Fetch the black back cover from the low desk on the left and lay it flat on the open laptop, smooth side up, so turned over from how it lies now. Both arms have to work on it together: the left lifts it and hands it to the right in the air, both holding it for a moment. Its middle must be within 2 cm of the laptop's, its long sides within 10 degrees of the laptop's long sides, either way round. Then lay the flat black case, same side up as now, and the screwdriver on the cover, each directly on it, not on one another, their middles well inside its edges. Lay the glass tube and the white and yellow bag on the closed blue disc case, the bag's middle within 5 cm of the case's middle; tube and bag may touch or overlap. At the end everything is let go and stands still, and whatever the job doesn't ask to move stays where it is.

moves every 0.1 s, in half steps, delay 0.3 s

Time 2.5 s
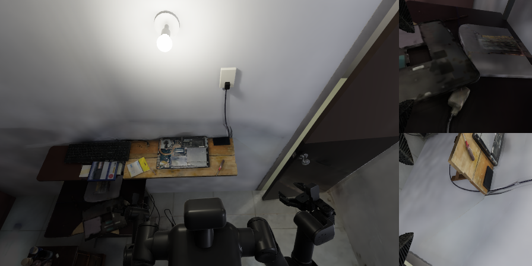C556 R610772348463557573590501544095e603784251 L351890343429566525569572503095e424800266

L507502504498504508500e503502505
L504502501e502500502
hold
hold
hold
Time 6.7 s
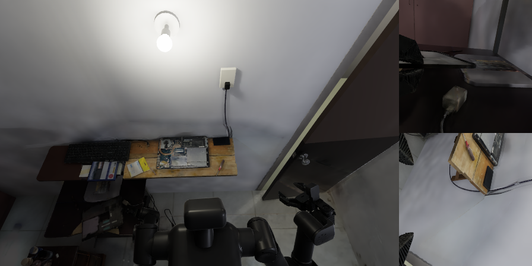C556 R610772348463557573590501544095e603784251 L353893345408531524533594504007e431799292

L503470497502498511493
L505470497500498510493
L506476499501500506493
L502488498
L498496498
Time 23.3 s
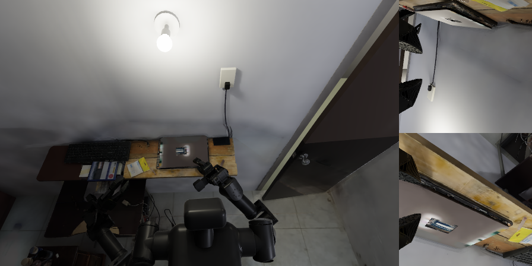C556 R492792389449564557457423548047e581794303 L403764354560482578470405501041e415794257

R514504484
R513504488
R513500488
R513498486
R511498488
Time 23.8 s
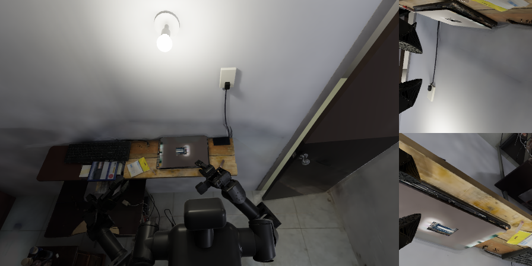C556 R495792385449564557457423547047e585794299 L403764354560482578470405501041e415794257

R508502491
R506494493498502500496
R508482493
R503478495
R503476497500500500495
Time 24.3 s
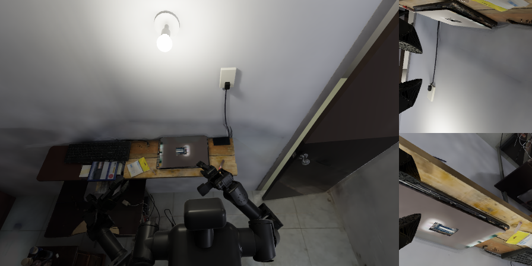C556 R497791383449564557457423548047e586794298 L403764354560482578470405501041e415794257

R503476495
R503478497
R500490498
hold
Re505496505
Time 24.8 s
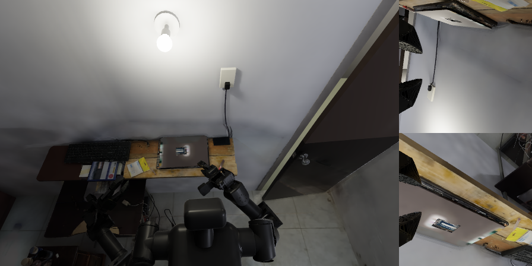C556 R499786381450565557456424548041e586793300 L403764354560482578470405501041e415794257

Re505496505
hold
hold
hold
R502502500501498496500e510492508
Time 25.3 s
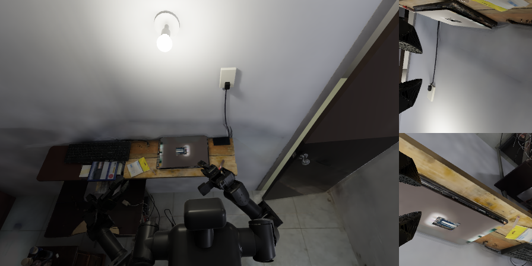C556 R499785381449565557457424548041e587792302 L403764354560482578470405501041e415794257

R512510502506494483500e533474529
R532520511512490464500e563446552
R562530523515490450500e584418565
R596532539516494442500e595396561
R629528548515502440500e594386549
R645516551514508446500e586388530
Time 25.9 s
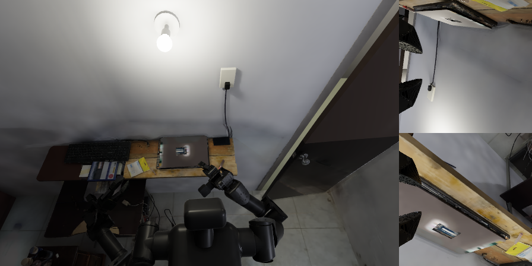C556 R502788382457570558442430542041e594786307 L403764354560482578470405501041e415794257

R633504547511510457500e567406512
R594500530506510473500e540438504
R544498513503506486500e516472503
R511498504
hold
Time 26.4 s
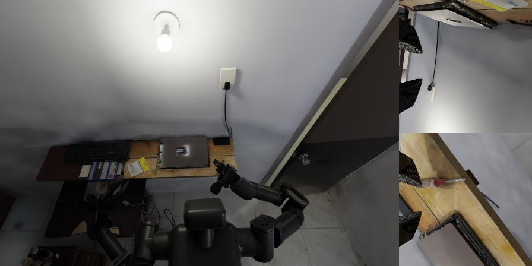C556 R531794391491575565419456538041e613763316 L403764354560482578470405501041e415794257

hold
hold
R502512502
R499522504
R498528502
R496530499498498502500
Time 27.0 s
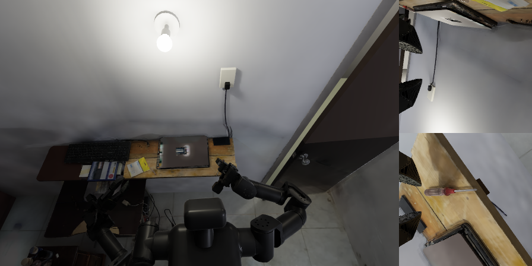C556 R534793393495575566418459539041e615760316 L403764354560482578470405501041e415794257

R496530499
R500530500
R500524500
R498520498
R498512498498500500460
